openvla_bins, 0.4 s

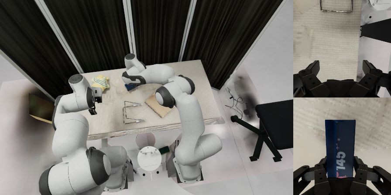R -104 -121 1425, 2 48 88, 52 74 -42, 48. L -339 65 1110, 2 48 88, 15 86 -48, 85. Camera 1255, -2 -48 -88

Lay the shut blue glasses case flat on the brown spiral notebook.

128 127 126 128 128 128 24 128 128 128 128 128 128 255
